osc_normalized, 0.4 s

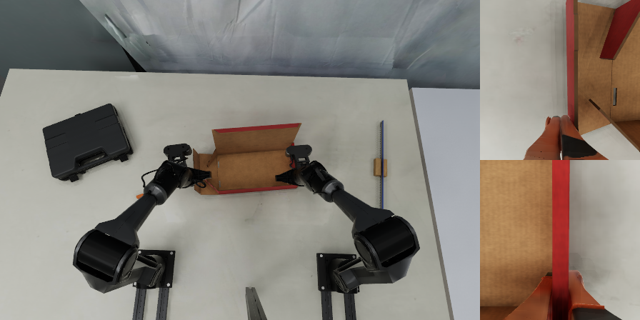R 303 -169 44, 23 1 -97, 10 -100 1, 8. L 273 184 89, 14 -13 -98, 10 -99 14, 0. Camera 60 22 971, 31 0 -95, 2 -100 0

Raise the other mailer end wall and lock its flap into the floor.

[0.000, -0.003, 0.000, 0.000, 0.008, 0.003, 1.00, 0.017, -0.100, 0.005, -0.003, 0.006, -0.009, 1.00]
